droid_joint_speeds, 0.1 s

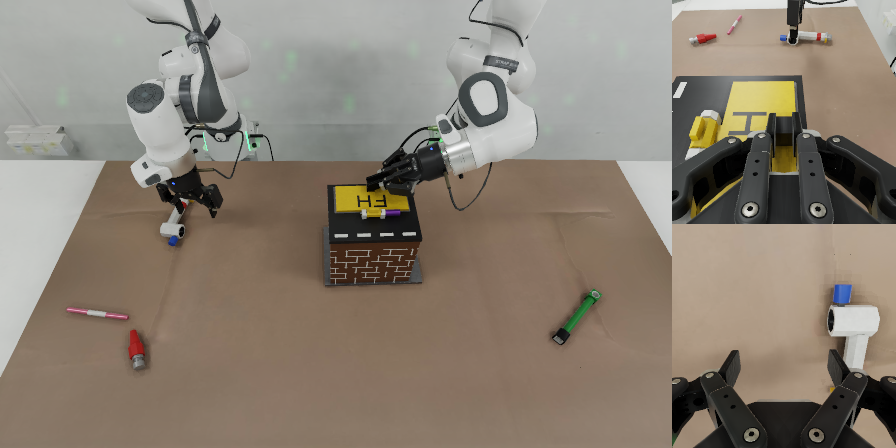R joints 23 -15 -22 -149 -6 136 17, 427 -384 84, 3 2 -100, -16 -99 -2, 84. L joints -41 -9 14 -138 -82 126 124, 443 48 216, 4 -90 -44, -100 -3 -3, 17. Camera 1058 -40 876, -60 1 -80, 0 100 1

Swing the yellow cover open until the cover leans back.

[0.00, 0.00, 0.00, 0.00, 0.00, 0.00, 0.00, 0.04, 0.04, 0.12, 0.07, 0.22, 0.24, -0.31, -0.69, 1.00]
